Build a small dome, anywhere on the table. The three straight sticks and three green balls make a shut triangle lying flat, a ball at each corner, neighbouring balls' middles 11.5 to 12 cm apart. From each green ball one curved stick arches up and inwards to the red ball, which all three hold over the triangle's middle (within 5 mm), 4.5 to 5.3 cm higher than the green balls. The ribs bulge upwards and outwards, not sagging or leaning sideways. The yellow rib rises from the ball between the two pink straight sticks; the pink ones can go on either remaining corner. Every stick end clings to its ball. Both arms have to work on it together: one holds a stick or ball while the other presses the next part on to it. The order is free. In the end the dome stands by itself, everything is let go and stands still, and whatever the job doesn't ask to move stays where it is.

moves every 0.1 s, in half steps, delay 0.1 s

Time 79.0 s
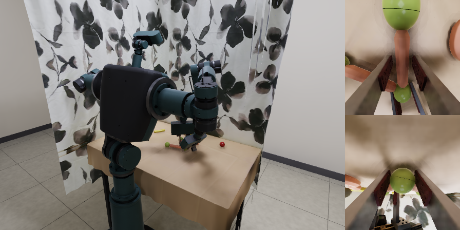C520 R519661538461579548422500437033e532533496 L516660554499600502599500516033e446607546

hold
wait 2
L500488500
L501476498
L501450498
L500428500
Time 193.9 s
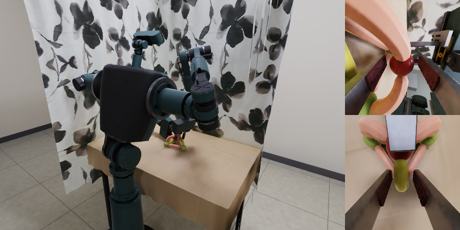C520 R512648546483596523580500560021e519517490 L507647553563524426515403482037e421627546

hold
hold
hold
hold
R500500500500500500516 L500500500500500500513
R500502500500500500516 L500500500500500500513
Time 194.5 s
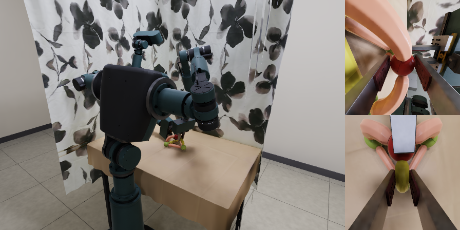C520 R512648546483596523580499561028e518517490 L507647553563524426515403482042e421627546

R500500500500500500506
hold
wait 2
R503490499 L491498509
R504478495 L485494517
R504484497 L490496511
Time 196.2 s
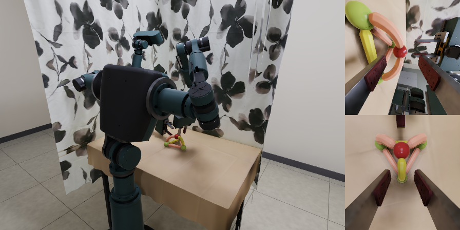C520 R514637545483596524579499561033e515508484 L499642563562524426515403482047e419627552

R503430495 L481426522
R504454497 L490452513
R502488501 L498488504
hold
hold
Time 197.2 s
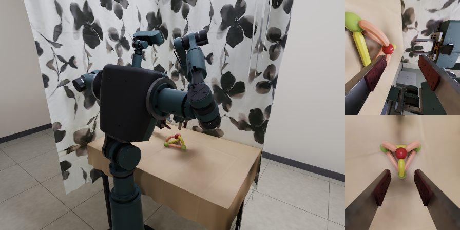C520 R514628544483596524580499561033e513504481 L497632566563524426515403482047e420626554

hold
hold
hold
hold
hold
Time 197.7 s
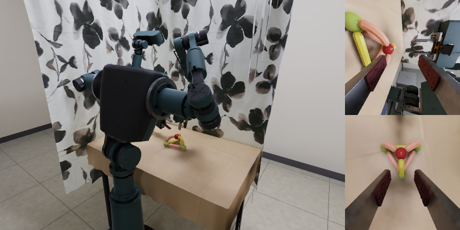C520 R514628544483596524580499561033e513504481 L497632566563524426515403482047e420626554

done
